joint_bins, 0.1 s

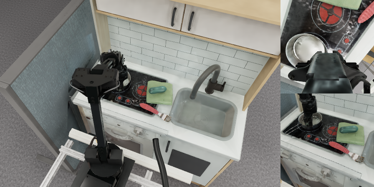R joints 20 15 21 1 55 77, 299 100 112, -1 0 -100, -87 -50 1, 23. Camera -183 -186 859, 52 21 -82, 38 -92 0

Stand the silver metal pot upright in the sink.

128 131 129 128 124 128 110
